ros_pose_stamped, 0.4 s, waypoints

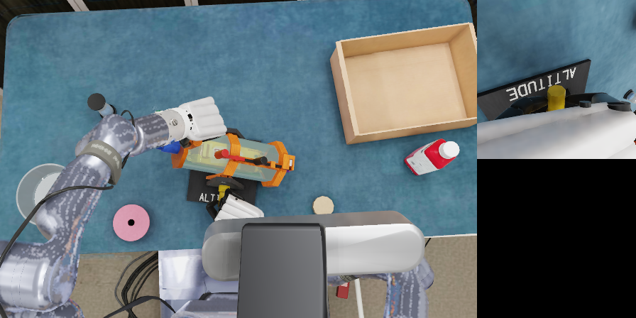R 292 41 56, 33 44 -84, 12 86 50, 20, tips -30 83 144, -33 118 144, -39 82 102, -49 85 83, -67 89 77. L 408 88 263, -41 20 -89, 39 -85 -37, 22, tips 38 82 140, 43 120 138, 48 81 97, 58 84 76, 74 85 68. Camera 220 1 1124, 17 0 -99, -3 -100 0
right_pose: {position: {x: 0.2921, y: 0.0407, z: 0.0563}, orientation: {x: 0.102, y: 0.953, z: 0.245, w: 0.147}}
right_gripper: {position: 0.0197}
right_thumb: {thumb_x: -0.0304, thumb_y: 0.0830, thumb_z: 0.1439}
right_index: {index_x: -0.0326, index_y: 0.1180, index_z: 0.1440}
right_middle: {middle_x: -0.0385, middle_y: 0.0815, middle_z: 0.1024}
right_ring: {ring_x: -0.0494, ring_y: 0.0848, ring_z: 0.0834}
right_little: {little_x: -0.0666, little_y: 0.0888, little_z: 0.0775}
left_pose: {position: {x: 0.4078, y: 0.0880, z: 0.2628}, orientation: {x: -0.944, y: -0.233, z: 0.180, w: 0.150}}
left_gripper: {position: 0.0217}
left_thumb: {thumb_x: 0.0377, thumb_y: 0.0816, thumb_z: 0.1404}
left_index: {index_x: 0.0432, index_y: 0.1196, index_z: 0.1375}
left_middle: {middle_x: 0.0480, middle_y: 0.0814, middle_z: 0.0966}
left_ring: {ring_x: 0.0579, ring_y: 0.0837, ring_z: 0.0759}
left_little: {little_x: 0.0743, little_y: 0.0852, little_z: 0.0685}

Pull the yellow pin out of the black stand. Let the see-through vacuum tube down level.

right_pose: {position: {x: 0.2522, y: 0.0472, z: 0.0562}, orientation: {x: 0.101, y: 0.953, z: 0.248, w: 0.144}}
right_gripper: {position: 0.0000}
right_thumb: {thumb_x: -0.0304, thumb_y: 0.0829, thumb_z: 0.1439}
left_pose: {position: {x: 0.4073, y: 0.0872, z: 0.2629}, orientation: {x: -0.944, y: -0.230, z: 0.179, w: 0.151}}
left_gripper: {position: 0.0055}
left_index: {index_x: 0.0432, index_y: 0.1200, index_z: 0.1377}
